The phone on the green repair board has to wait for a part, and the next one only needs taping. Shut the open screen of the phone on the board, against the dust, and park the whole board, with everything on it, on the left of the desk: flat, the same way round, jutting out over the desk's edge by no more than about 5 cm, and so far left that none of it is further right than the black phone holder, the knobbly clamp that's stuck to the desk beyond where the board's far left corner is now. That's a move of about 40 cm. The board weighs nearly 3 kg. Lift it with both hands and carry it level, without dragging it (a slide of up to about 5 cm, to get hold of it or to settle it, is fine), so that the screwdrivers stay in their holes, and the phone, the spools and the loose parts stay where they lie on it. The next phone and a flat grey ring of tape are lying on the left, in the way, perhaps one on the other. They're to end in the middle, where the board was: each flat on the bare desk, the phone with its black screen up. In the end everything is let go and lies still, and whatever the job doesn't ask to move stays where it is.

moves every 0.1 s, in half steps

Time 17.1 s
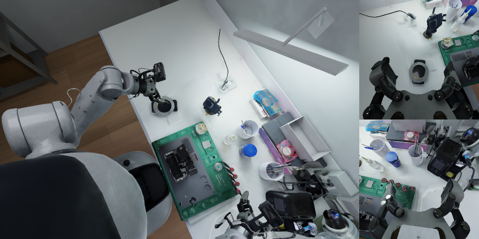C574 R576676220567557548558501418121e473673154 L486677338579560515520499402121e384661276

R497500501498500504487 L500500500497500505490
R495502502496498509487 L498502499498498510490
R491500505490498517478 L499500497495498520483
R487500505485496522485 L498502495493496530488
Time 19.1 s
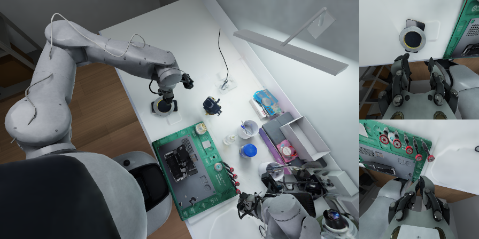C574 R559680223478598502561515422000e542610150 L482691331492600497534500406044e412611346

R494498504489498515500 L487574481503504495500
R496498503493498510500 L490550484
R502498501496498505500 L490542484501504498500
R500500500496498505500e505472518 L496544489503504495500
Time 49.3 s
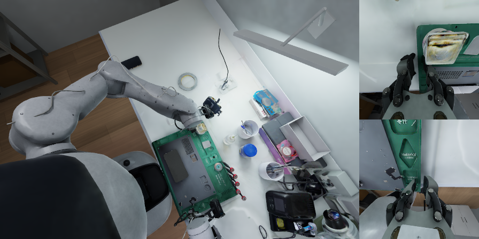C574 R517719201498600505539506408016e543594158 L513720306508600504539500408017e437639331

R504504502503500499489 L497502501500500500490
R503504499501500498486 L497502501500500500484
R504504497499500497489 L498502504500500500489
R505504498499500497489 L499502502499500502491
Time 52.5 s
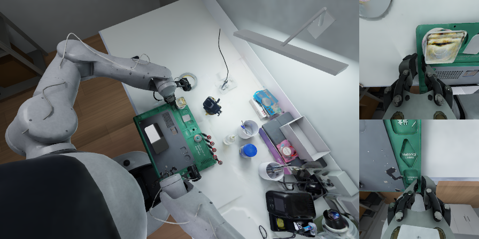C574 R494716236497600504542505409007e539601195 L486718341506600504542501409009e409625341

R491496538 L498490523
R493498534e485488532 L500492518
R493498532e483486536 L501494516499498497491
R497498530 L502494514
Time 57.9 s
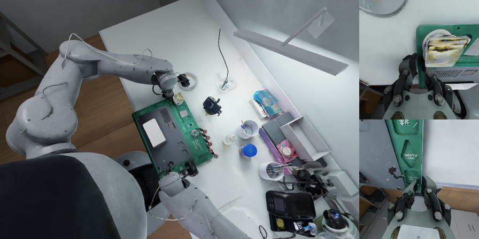C574 R491719242495599514543515411009e537601200 L483720347499600500543500410009e411626341

R497502496499500502492 L498502499500500500491
R497502496 L498502499500500500491
R497502496 L498502499500500500491
R496500498 L499498497
R496498503 L503494495
R493492505 L500490496
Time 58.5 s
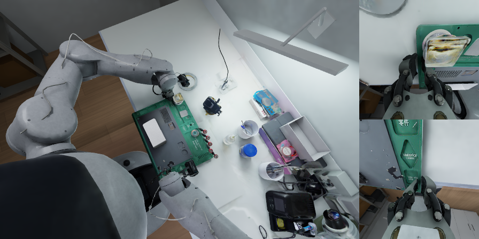C574 R491719242494599513542515411008e537601200 L483720347499600501543501410009e411626341

R490488511500500500493 L500488496
R489484519502500501493 L498482504
R489480528504500500493 L499478515
R487480540 L499476526
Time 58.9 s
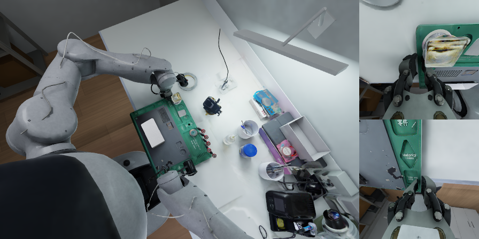C574 R489718243494599511542513410008e536600201 L480719348497600500543501410009e410625342

R488482549 L499476535
R484486557 L495480542
R483490558 L495482544
R481492558 L492484545
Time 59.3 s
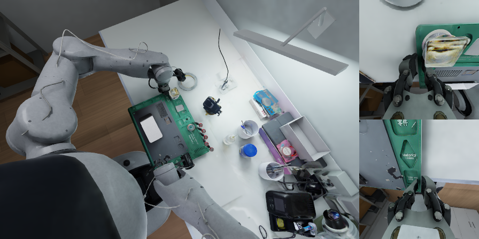C574 R486717250494599512542513410008e533601206 L477718355497600500543501410009e408623342

R481492559 L492486545
R481490559504498500494 L490488544
R479490559 L490488544
R479490559 L489486546
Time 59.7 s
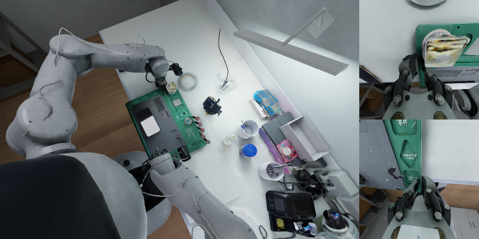C574 R482717258494599511543513410008e529603211 L473718363498600500543501410009e407621343

R478492560e483518523 L491486547501496498491
R478492560e482518520 L491486547
R478490560 L492486545
R479490559 L494484546
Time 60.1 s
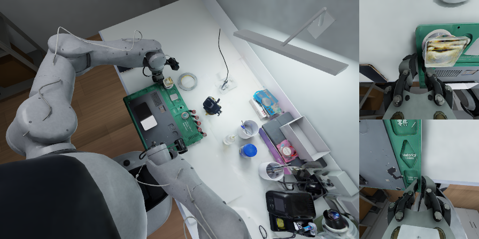C574 R479717267494599511543512411008e525607216 L469718371497600500544501410009e406620343

R478490560 L494484546
R478490560 L494484546
R476488559 L494486546
R476488559 L494486546
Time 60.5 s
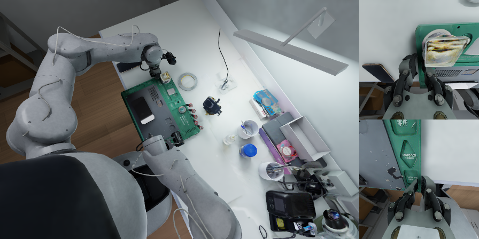C574 R475717275494599511543512411008e520609221 L465718379497600500544501410009e407620343

R476490559506498501494 L494486546
R476490559e474520518 L494486546
R479488559e474520518 L494486546
R476488559 L494486546
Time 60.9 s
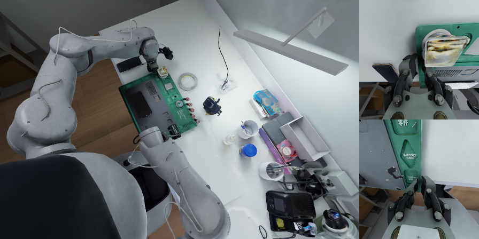C574 R471717283494599511544513411007e515612224 L461718388497600500544501410009e408621343

R476488559 L493486548
R477490558 L495488544
R480492550 L497488539
R486492538 L503490526
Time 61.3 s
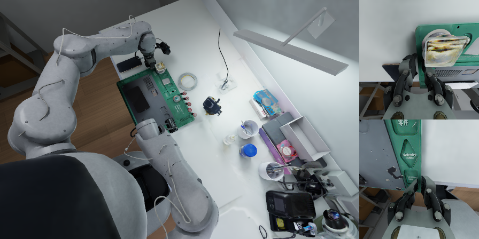C574 R468717290495599512544513411007e510616228 L457718395497600500544501410009e411622343

R488494534 L506492520
R487494532 L505494518
R488494530 L505492518
R488494525 L507496514
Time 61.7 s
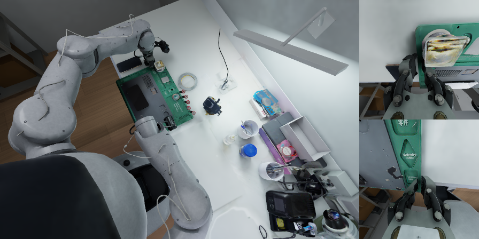C574 R467718293495599512545513411007e508621227 L456719398497600500544501410009e413622343

R491496524 L508496511500498496491
R492494521 L507494508
R494494517 L508494506
R498494514 L511496505
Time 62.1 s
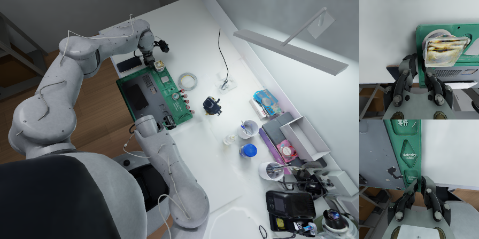C574 R466719294494599512544513411007e507624227 L455720399498600500545501411009e414623343

R498494514 L511496505
R498496513 L510494507
R498498513 L510496507
R499498511 L509496509
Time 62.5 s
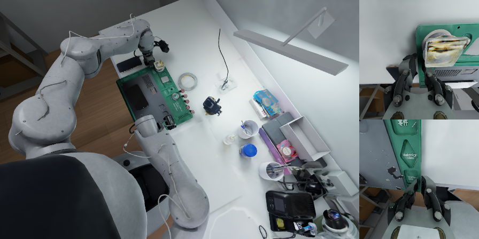C574 R466719294494599512544513411007e507624227 L455720399498600499545500410009e415624343

R499498511 L509496509
R500498509 L508496511
R500498509504500500514 L508496511504498497514
R500498509504500500513 L508496511504498497510
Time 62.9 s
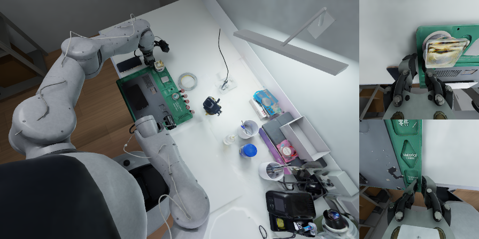C574 R466719294494599513544514411013e507624227 L456720399498600499545500411015e415624343

R500498509502500501510 L505496507503500499508
R500498504 L506496501
R501498503 L504498500
hold
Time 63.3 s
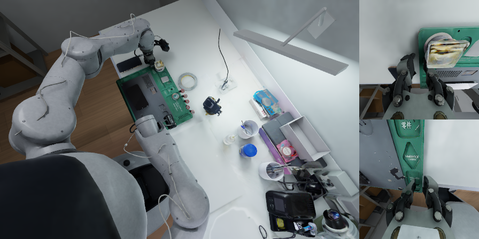C574 R466719295494599513544515411019e507623227 L456720400498600500545501411019e415623343

hold
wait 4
R504488497 L498492499
R505474494 L497484501
R522468473500502500511 L482476505500498500518
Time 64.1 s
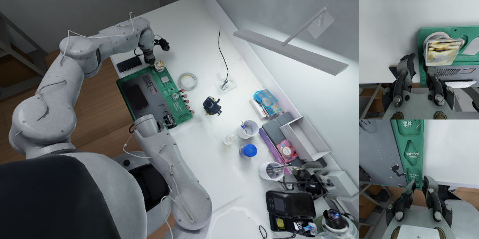C574 R467716294494599513544515412021e510621226 L456718400499600500544501410022e414622343

R535468455500502500511e556454476 L471472506500498500518
R535478459500500500507e544448481 L471478506500498500512
R543486456502498496509 L462488506500498500525
R545492444501500498508 L449496505500500500523
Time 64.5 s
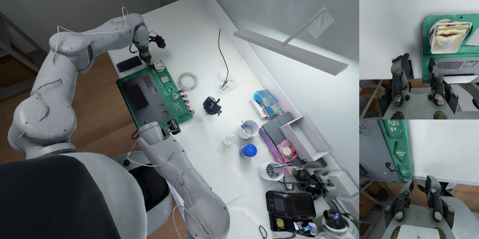C574 R472711285493599514545516412034e518614222 L450714401499600500545500411051e408619344

R550496433498502499505 L437496507500500500514
R538498454e527458480 L455498505
R536498453498502499508e525450481 L454500504499498502522
R545494444499498497508 L445502503500500500522
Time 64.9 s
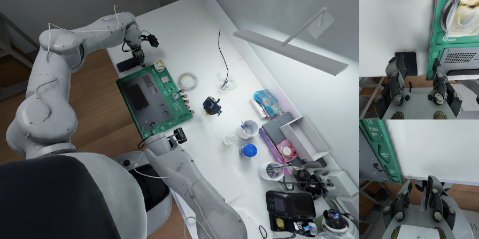C574 R479710275493599514544515412041e525607216 L441713402500600500545500410072e402616343

R549494435498500499505 L430502507502500501514
R538496454 L445502503
R535496455500502500507e518458476 L453504502499498502508
R539496446500500500507e519450469 L450504503499500502508
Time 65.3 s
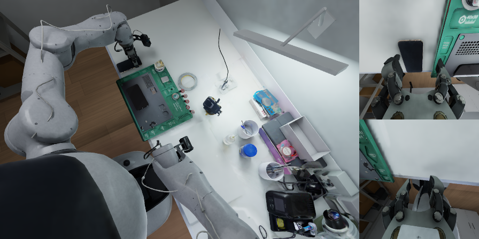C574 R486709265493599514544516412048e531601209 L431714403500600500544500410085e398613343

R553494435499500497505 L437504506499498502505
R538496454 L454504504
R534496452500502500508 L467504504
R538494443500502500508e518468458 L479504501
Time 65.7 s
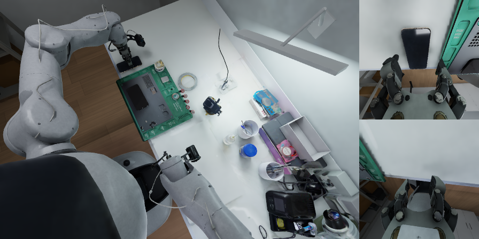C574 R493708255493599514545516412055e535595201 L424714403500600500545500410087e395611343

R547494434498502499505e520464450 L477504502
R538494454 L481504502
R535496455500502500508 L488502503
R537494445500502500508 L493500501
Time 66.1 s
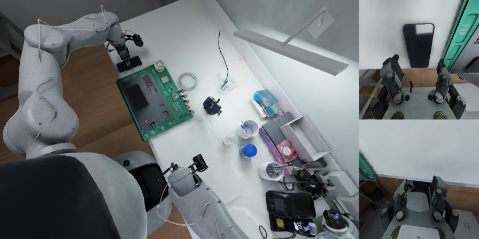C574 R500707245494599514545515412062e538590193 L422715404499600500545500411087e395611343

R545494433498502499505 L496500500
R533494454
R533496454500504500507
R537494445502502501507
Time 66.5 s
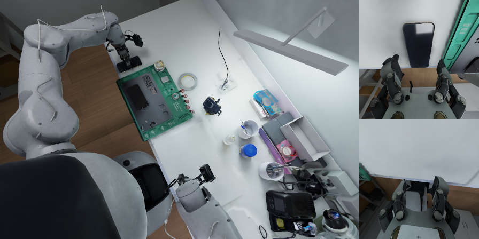C574 R507706235494599514545515412069e540586183 L421715403499600500545500411087e395611343

R545494433499502502505
R533494454
R533494454500504500508e503492442
R537494447500502500508e501492432
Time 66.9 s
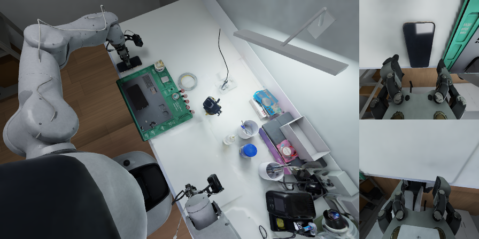C574 R515704225494599514545515412077e541582172 L421715404499600500545500411087e395611343

R543494434497504501505
R530494455
R530494455500502500511
R535494446502502501511
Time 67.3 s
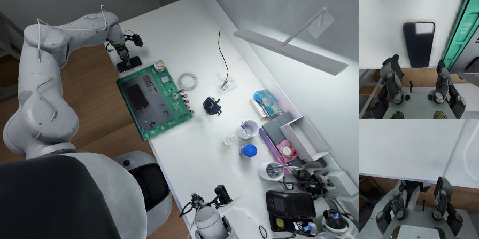C574 R521703215494599513545515412086e540579162 L421715404499600500545500411087e395611343

R544494435500504500507e485486429
R531494453e488492446
R528496460
R526496459
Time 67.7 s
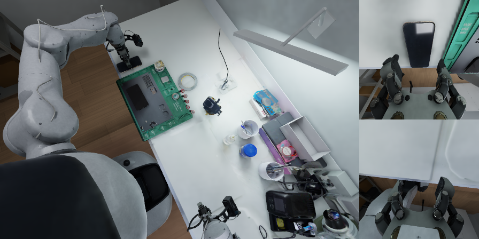C574 R528702205494599513545515412090e538576152 L421715404499600500545500411087e395611343

R529496458
R524496467
R521496475
R516498481
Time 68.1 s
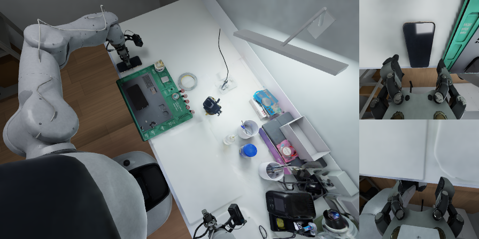C574 R532701199494599513545515412090e535574148 L421715404499600500545500411087e395611343

R512500484
R510500485e494502480
R509500486e494504480
R510500489
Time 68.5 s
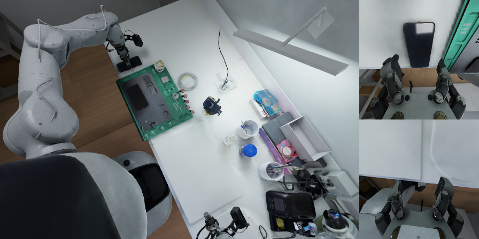C574 R533701197494599513545515412090e534574145 L421715404499600500545500411087e395611343

R508500488
R508500488
R507500490
R504500495
